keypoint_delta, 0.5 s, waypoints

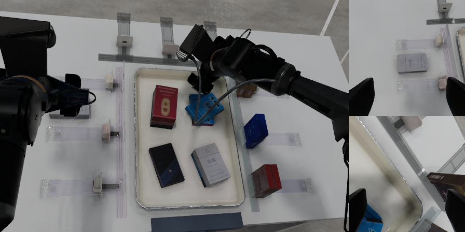R 208 617 479, -3 84 54, 49 -46 74, 79. L -110 460 278, -3 77 63, 100 0 5, 72. Camera 719, 19 87 46, 98 -21 0

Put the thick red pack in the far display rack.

R461495460565507492443498504 L500500500496500499505501500
